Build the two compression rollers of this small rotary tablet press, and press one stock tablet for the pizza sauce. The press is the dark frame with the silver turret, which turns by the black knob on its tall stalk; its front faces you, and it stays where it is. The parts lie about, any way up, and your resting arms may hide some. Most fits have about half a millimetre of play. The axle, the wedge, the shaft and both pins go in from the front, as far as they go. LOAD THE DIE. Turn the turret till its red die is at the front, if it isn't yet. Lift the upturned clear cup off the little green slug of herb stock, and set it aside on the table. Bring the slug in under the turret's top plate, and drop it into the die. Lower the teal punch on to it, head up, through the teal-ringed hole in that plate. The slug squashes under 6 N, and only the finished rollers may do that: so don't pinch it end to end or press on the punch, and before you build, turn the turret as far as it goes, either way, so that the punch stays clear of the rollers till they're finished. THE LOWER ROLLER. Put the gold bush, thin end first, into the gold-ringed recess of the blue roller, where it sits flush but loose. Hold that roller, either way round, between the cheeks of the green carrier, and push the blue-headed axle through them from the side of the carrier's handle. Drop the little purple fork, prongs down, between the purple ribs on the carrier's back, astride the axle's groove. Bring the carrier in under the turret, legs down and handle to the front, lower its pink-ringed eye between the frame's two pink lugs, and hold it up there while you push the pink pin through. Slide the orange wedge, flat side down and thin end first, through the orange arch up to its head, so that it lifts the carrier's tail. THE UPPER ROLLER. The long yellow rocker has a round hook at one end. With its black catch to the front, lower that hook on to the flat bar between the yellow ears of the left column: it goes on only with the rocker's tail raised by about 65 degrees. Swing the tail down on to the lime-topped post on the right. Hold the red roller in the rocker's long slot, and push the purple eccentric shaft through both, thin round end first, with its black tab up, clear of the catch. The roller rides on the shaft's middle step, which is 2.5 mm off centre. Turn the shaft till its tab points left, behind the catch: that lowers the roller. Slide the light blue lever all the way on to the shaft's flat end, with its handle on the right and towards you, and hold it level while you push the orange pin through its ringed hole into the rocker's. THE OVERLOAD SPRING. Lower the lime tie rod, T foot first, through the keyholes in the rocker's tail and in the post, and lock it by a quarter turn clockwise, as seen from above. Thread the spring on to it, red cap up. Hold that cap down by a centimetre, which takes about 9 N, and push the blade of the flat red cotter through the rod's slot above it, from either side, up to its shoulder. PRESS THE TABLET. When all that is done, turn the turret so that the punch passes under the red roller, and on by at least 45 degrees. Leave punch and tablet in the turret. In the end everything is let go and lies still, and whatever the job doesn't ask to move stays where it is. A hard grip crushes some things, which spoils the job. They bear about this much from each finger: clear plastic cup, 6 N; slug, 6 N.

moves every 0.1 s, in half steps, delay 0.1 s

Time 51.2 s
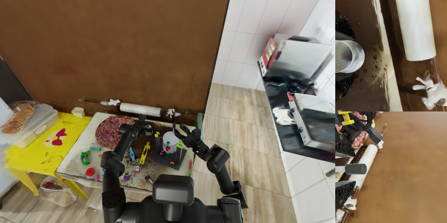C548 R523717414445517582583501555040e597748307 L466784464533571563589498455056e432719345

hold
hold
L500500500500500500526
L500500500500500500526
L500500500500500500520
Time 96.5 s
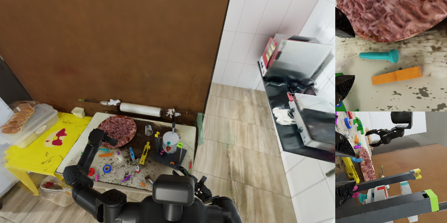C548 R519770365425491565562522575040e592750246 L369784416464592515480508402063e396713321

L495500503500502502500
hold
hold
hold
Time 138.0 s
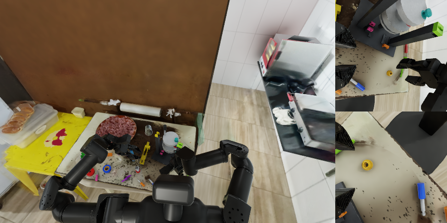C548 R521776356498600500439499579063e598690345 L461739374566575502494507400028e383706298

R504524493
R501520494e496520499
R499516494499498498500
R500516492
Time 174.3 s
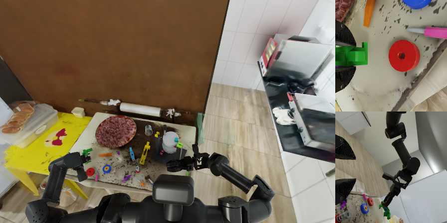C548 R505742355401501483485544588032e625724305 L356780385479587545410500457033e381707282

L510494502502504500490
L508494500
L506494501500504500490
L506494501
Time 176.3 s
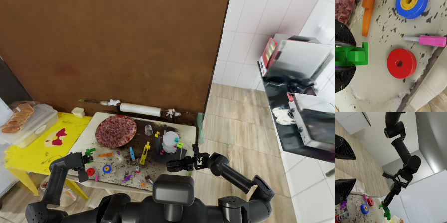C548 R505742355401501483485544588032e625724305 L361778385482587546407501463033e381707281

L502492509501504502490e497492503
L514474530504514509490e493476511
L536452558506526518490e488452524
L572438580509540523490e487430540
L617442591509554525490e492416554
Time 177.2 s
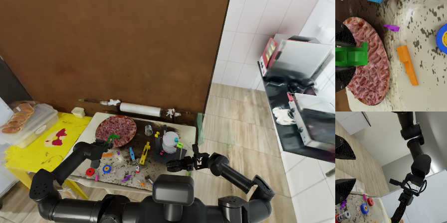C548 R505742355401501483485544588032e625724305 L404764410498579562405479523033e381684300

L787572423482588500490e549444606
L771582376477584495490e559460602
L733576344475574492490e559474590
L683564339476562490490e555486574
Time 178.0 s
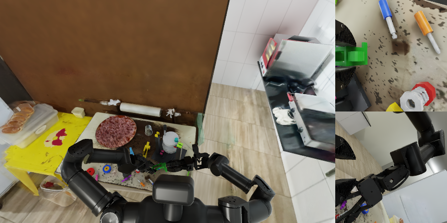C548 R505742355401501483485544588032e625724305 L484783370546586521460500592033e399671330

hold
hold
hold
L500510502
L500520500
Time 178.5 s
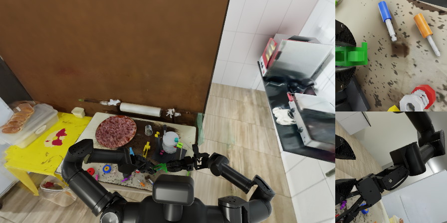C548 R505742355401501483485544588032e625724305 L484784370546586520460500592033e399671331

L500524500
L500526500
L500526500
L498526500
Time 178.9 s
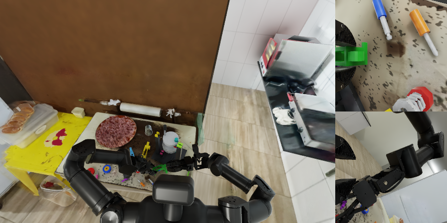C548 R505742355401501483485544588032e625724305 L484788370546586520460500592033e400673332

L498516500
L498506500
hold
hold
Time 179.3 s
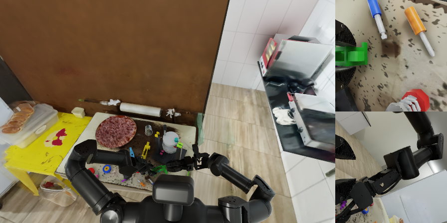C548 R505742355401501483485544588032e625724305 L484791370546587520460500592033e400675333

L501500502500500500516
L501500502500500500516
L500500500500500500514
L499500498500500500506
hold
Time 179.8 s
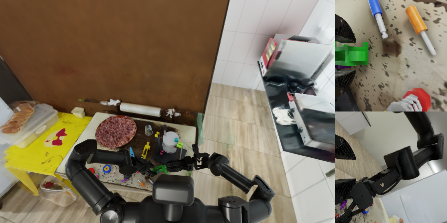C548 R505742355401501483485544588032e625724305 L484791370546586520460500592047e401675333

hold
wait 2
L496488499
L494478499
L492472498
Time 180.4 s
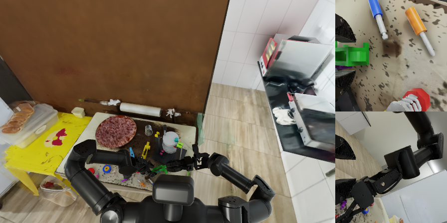C548 R505742355401501483485544588032e625724305 L483790370546586520460500592047e400674332

L493478496
L491478496500500500538
L489476495500500500538
L486474497500500500529
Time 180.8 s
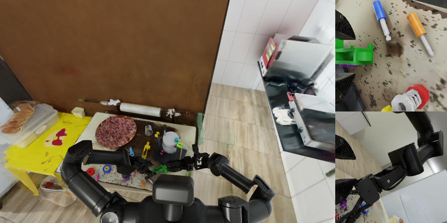C548 R505742355401501483485544588032e625724305 L482785369546586520460500592066e397672329

L486474497500500498511
L486472497
L489478495
L494490499
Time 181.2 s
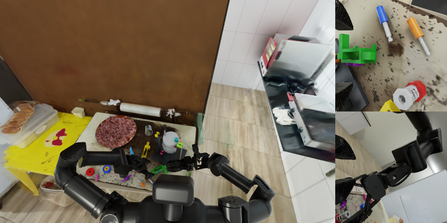C548 R505742355401501483485544588032e625724305 L479780368547586520460500592085e394670324

hold
hold
hold
L496498507502502500500e499500498
L488494526505502497500e492506490
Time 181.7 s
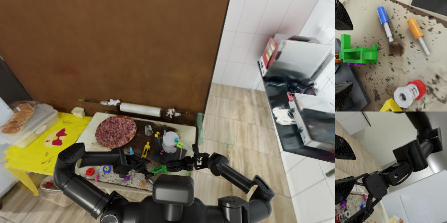C548 R505742355401501483485544588032e625724305 L479779368547586520460500592085e393670323

L472486551508500494500e482512479
L452482573510500494500e475520467
L427480584513502495500e470528460
L401484584513502497500e468532452
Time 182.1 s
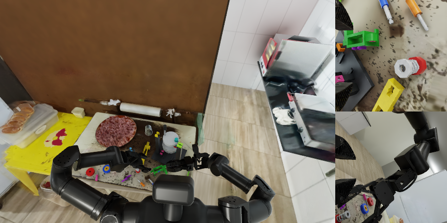C548 R505742355401501483485544588032e625724305 L472776378551583524463496593085e389673318

L372492573510502502500e467538445
L347500557506502508500e469542439
L328510534502500511500e474544436
L316522507497498514500e478544437
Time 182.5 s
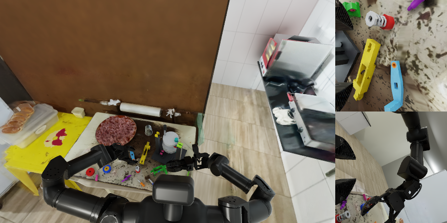C548 R505742355401501483485544588032e625724305 L444775391549583526467490594085e383681306

L313530482492496517500e481544438
L323536457486494517500e486542443
L343536443482492516500e491538451
L371534437483492512500e495530460
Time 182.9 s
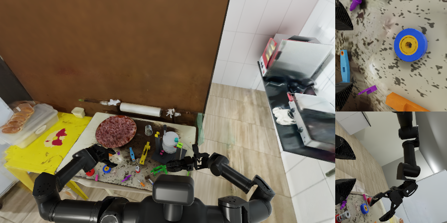C548 R505742355401501483485544588032e625724305 L408782385538590519467494594085e379689295

L406526445486494509500e497524469
L444516467491496504500e498516481
L479504491e499506494
L496498501
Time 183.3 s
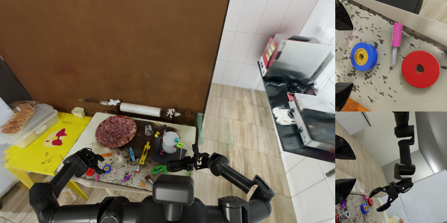C548 R505742355401501483485544588032e625724305 L391787375533594512464501593085e379694289

hold
hold
hold
L500504500
L502508500
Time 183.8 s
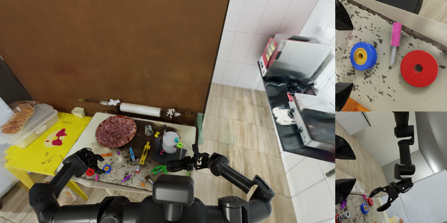C548 R505742355401501483485544588032e625724305 L391787375533594512464500593085e379694289

L502510500
L500510500
L500510498
L500510498
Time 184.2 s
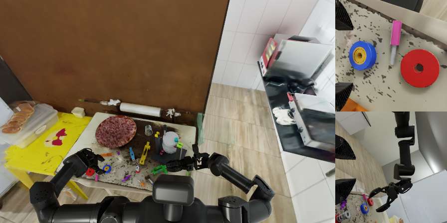C548 R505742355401501483485544588032e625724305 L391788376533594512464500593085e379693290

L500510498
L500508498
L500508498
L500508498
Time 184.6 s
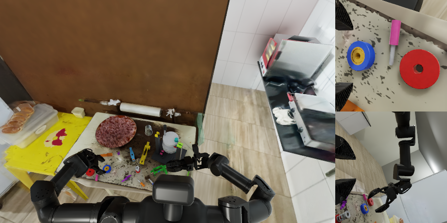C548 R505742355401501483485544588032e625724305 L391790376533594512464500593085e379693291

L500508498
L500508498
L500508498
L500508498
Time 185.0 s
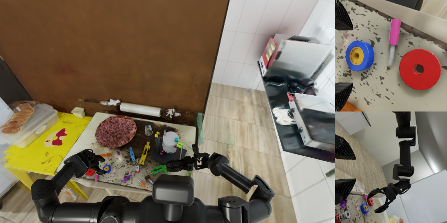C548 R505742355401501483485544588032e625724305 L392791376533594512464500593085e379692292

L500508498
L500508498
L499506498
L499504498
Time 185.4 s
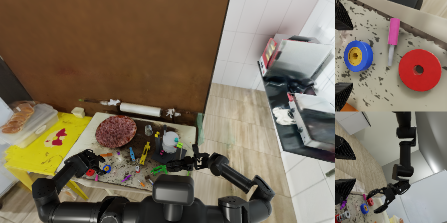C548 R505742355401501483485544588032e625724305 L392792375533594512464500593085e379691293

hold
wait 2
L502506500
L502512500
L502514500
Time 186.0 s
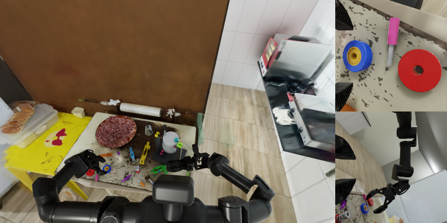C548 R505742355401501483485544588032e625724305 L392793376533594513464500593085e379691293

L500512498
L500510498
L500510498
L500508498
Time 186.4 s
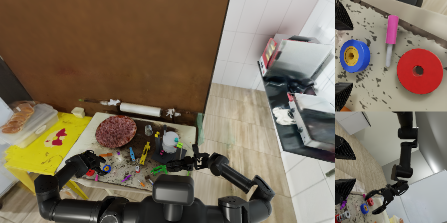C548 R505742355401501483485544588032e625724305 L392795376533594512464500593085e380690296

L500508498
L500508500
L500506500
L500506498
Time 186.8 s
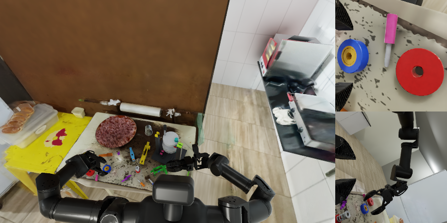C548 R505742355401501483485544588032e625724305 L393796376533594512464500593085e380689297

L502506499
L500506500
L500506500
L500508500
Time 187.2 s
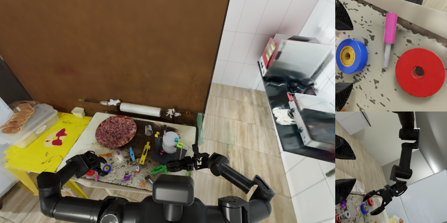C548 R505742355401501483485544588032e625724305 L393797376533594512464500593085e380689298

L500508498
L500506498
L500506498
L502506500
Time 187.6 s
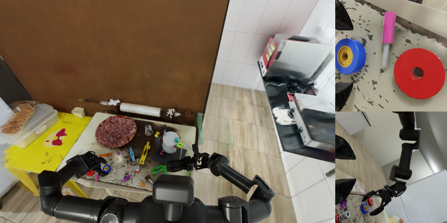C548 R505742355401501483485544588032e625724305 L393799376533594512464500593085e380688299

L500504500500500502460
L500502500500500502460
L500500500500500500460
L500498500500500500460
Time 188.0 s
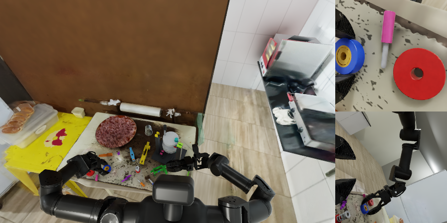C548 R505742355401501483485544588032e625724305 L393799376532594512464500593060e381688300

L500498500500500500460
L501498502500500500460
L501498502
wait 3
L500488500
L500476500
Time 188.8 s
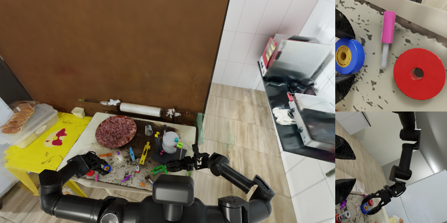C548 R505742355401501483485544588032e625724305 L393799376532594512464501593060e380688299

L501468504
L503470507
L503470507
L503470505
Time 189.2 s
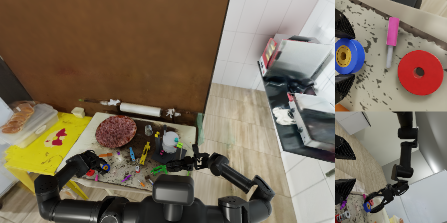C548 R505742355401501483485544588032e625724305 L393794375532594511464501593060e379690295

L503468505
L503470505
L503482507
L501492504
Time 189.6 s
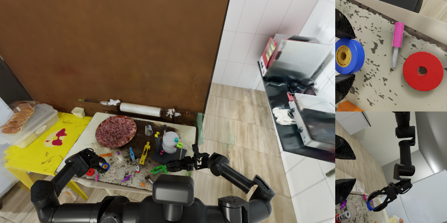C548 R505742355401501483485544588032e625724305 L393789375532594512464501593060e379693291

hold
hold
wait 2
L508496510504502501490e500498502
L530484531510504502490e501488513
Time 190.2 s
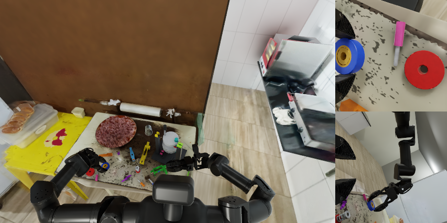C548 R505742355401501483485544588032e625724305 L393788376532594512464500593060e379692291

L563468558516508504490e503474530
L601452577521514505490e506462545
L637444581525518506490e511454558
L664442571527522506490e518448566
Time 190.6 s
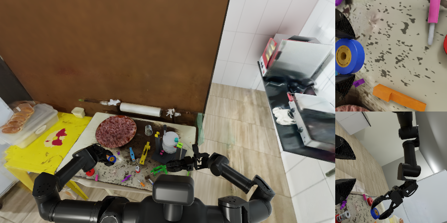C548 R505742355401501483485544588032e625724305 L408781389530593523469486594060e380687297

L690444550526526504490e524448573
L706456517523530505490e533450578
L709468483521532505490e541452579
L703478448519534505490e546456576
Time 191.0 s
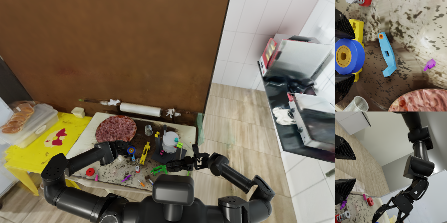C548 R505742355401501483485544588032e625724305 L446769399532588536486466593060e386677312

L680488425517534506490e549464573
L655496408513534507490e552472567
L625500402511532507490e550478559
L595500409509526504490e545482547
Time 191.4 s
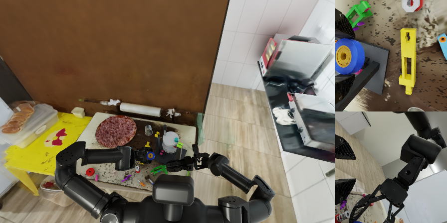C548 R505742355401501483485544588032e625724305 L480766385536584539509455589060e395670325

L566502427505520503490e535488535
L537502455503514503490e522496521
L515502481502506500490e508500508
L503502497
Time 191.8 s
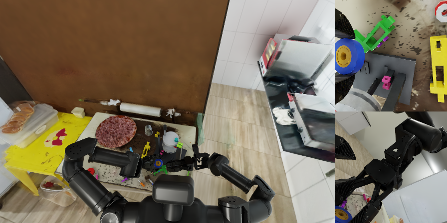C548 R505742355401501483485544588032e625724305 L492766373539584538520451585060e401667332

hold
hold
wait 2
R500518510485508501512
R501538521472518504512
